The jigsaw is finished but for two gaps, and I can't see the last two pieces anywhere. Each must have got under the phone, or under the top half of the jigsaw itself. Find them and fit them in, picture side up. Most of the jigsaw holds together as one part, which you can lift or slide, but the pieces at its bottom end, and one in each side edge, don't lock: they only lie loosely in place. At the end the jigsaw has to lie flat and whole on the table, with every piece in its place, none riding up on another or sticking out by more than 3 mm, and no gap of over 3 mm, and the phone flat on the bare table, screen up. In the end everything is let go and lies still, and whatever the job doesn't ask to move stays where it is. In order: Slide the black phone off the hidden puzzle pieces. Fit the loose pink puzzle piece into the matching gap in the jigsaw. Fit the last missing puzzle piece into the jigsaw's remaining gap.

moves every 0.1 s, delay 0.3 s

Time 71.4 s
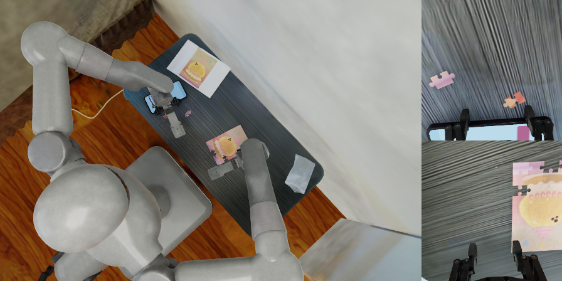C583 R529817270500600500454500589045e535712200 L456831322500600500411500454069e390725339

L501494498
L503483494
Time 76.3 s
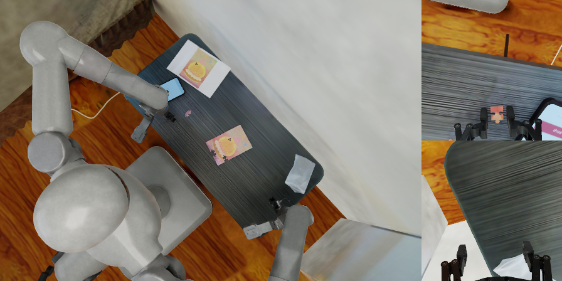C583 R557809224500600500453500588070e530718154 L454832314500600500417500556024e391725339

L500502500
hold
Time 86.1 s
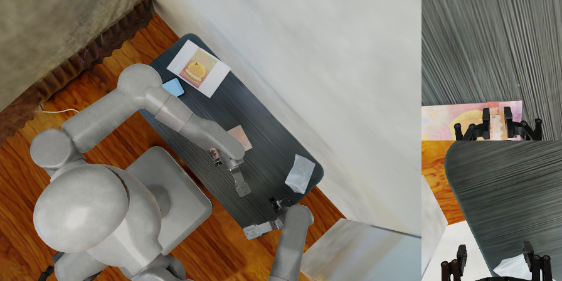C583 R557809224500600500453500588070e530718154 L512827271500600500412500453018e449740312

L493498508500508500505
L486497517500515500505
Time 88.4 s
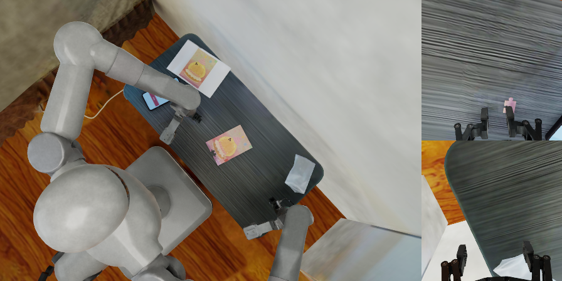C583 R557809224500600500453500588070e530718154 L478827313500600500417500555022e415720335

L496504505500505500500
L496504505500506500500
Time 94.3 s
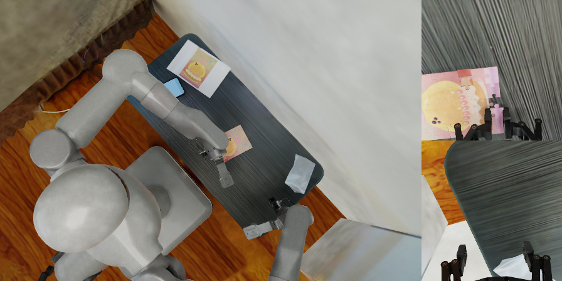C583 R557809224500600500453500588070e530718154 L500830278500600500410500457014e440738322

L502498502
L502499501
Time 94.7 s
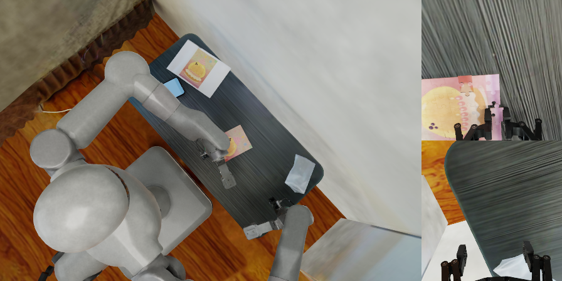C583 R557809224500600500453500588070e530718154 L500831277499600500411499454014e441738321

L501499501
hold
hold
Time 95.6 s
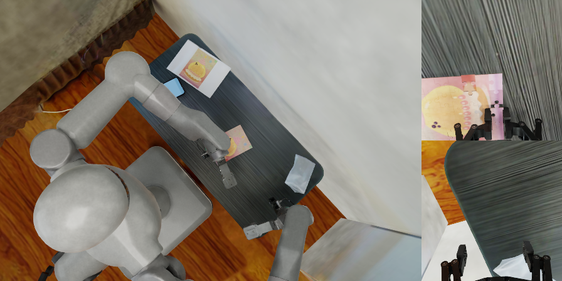C583 R557809224500600500453500588070e530718154 L501831278500600500411500454014e441738321

hold
hold
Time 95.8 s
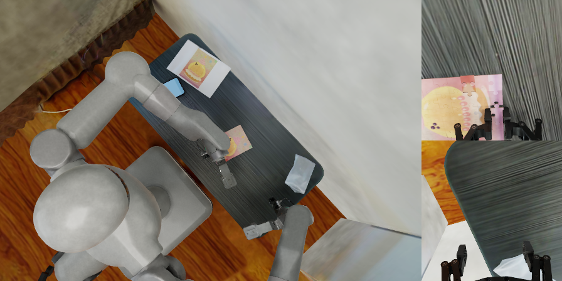C583 R557809224500600500453500588070e530718154 L501831278500600500411500454014e441738320

L500501500500500500514
hold
hold
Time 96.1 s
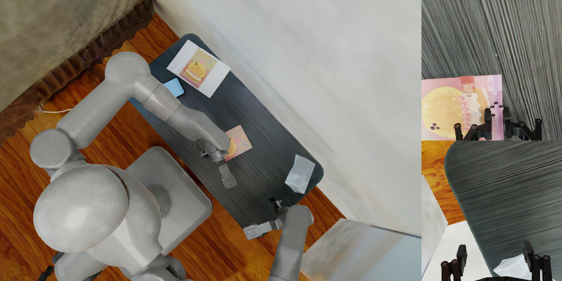C583 R557809224500600500453500588070e530718154 L501832277500600500411500454014e441738320

L500500500500500500493
L500500500500500500491
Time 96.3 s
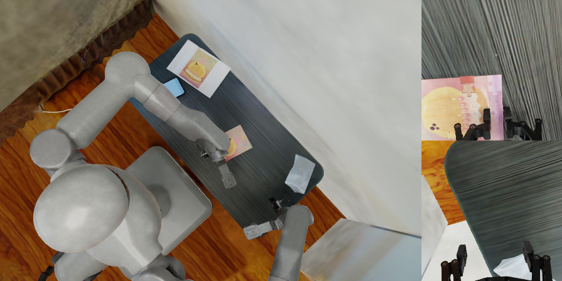C583 R557809224500600500453500588070e530718154 L501832278500600500411500454024e441739321

L500500500500500500493
hold
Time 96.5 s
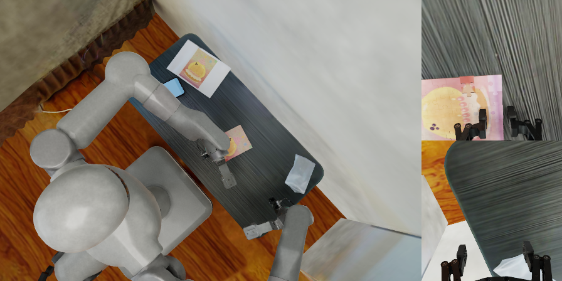C583 R557809224500600500453500588070e530718154 L501832278500600500411500454024e441739320

hold
hold
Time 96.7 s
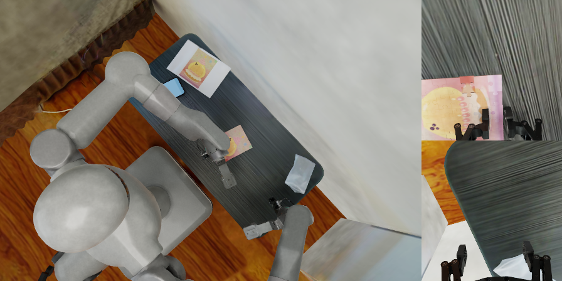C583 R557809224500600500453500588070e530718154 L501832278500600500411500454018e441739320

hold
L500498500
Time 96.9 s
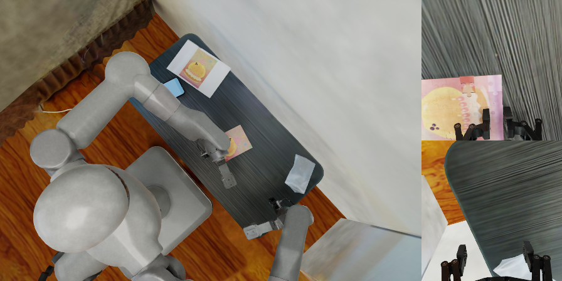C583 R557809224500600500453500588070e530718154 L501832278500600500411500454018e441738321

L500496500
L500488500
L500482500
L506478513500500499540
L510477527500500500540
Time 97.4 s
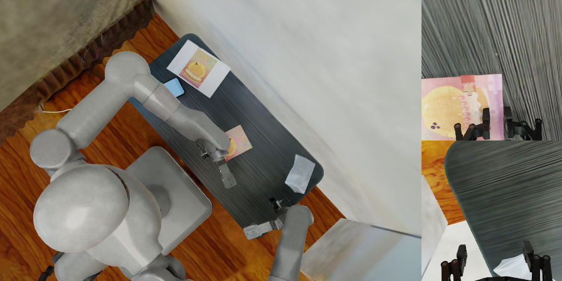C583 R557809224500600500453500588070e530718154 L500830278500600500411500454018e441737321

L514473541500499500540e493469505
L517471546501499499522
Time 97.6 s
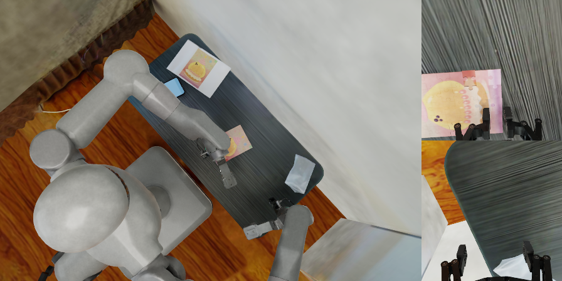C583 R557809224500600500453500588070e530718154 L501826279500600500411500455028e441734321

L515474541501499499510
L511480531
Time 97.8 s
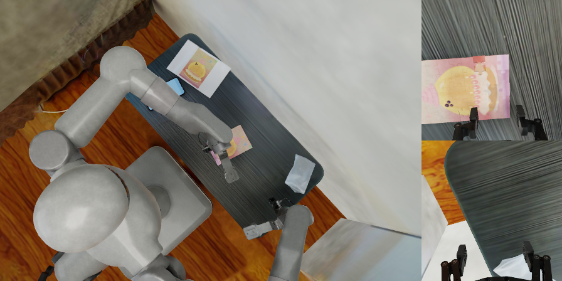C583 R557809224500600500453500588070e530718154 L503821286499600499411499455059e440729322

L506490516
L502496506
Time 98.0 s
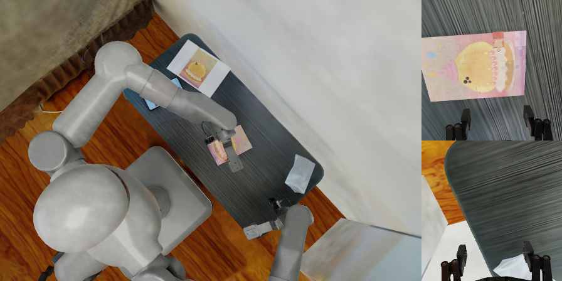C583 R557809224500600500453500588070e530718154 L507816294500600500411500454069e438724323

hold
hold
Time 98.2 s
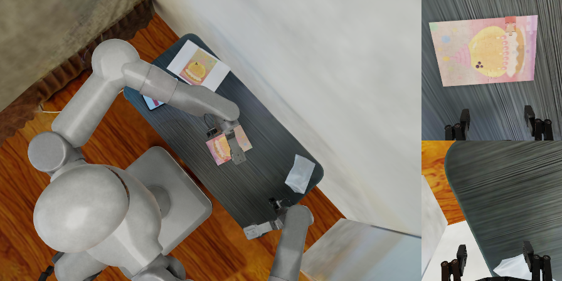C583 R557809224500600500453500588070e530718154 L508813298500600500411500454069e438722323

hold
hold
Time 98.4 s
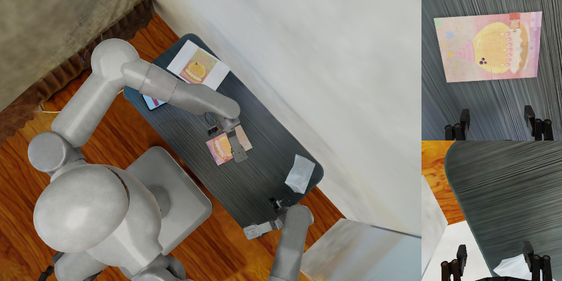C583 R557809224500600500453500588070e530718154 L508813298500600500411500454069e438722323

hold
hold
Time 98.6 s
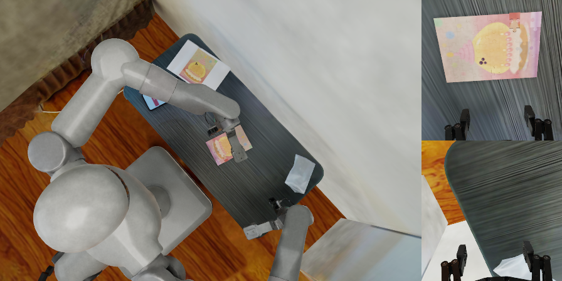C583 R557809224500600500453500588070e530718154 L508813298500600500411500454069e438722323

hold
hold
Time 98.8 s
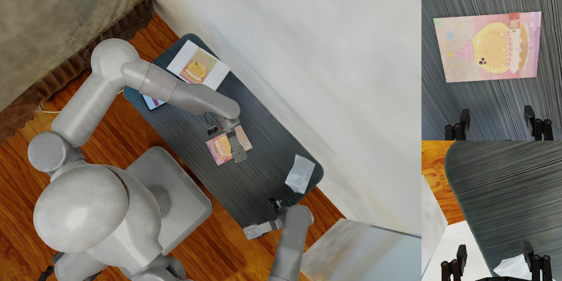C583 R557809224500600500453500588070e530718154 L508813298500600500411500454069e438722323

hold
hold
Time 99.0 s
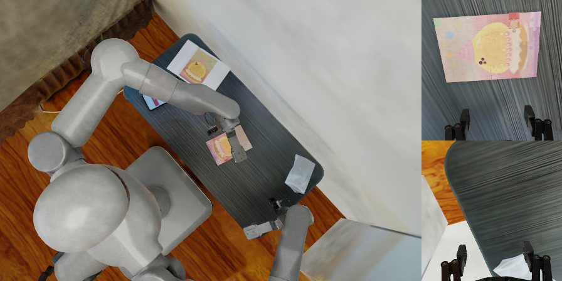C583 R557809224500600500453500588070e530718154 L508813298500600500411500454069e438722323

hold
hold
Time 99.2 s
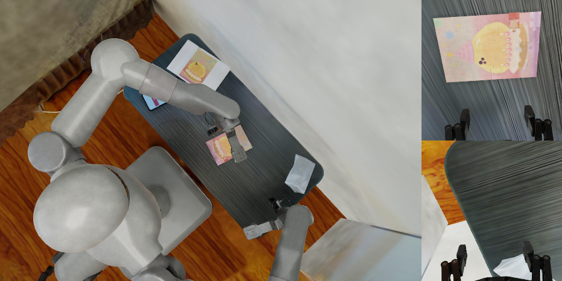C583 R557809224500600500453500588070e530718154 L508813298500600500411500454069e438722323

done
